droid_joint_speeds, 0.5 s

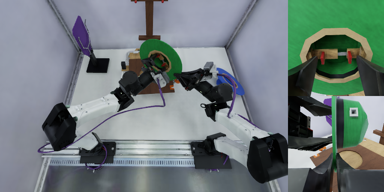R joints 14 61 24 60 -39 19, 286 -114 297, 55 77 31, 83 -56 -7, 4. L joints -49 83 52 41 0 49, 333 -34 323, 65 -74 17, -41 -53 -74, 73. Camera -117 18 842, 47 4 -88, 0 -100 -4

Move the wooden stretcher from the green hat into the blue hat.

[0.03, -0.02, 0.00, -0.02, 0.02, -0.02, 1.00, 0.00, 0.00, 0.00, 0.01, 0.01, 0.00, 0.61]
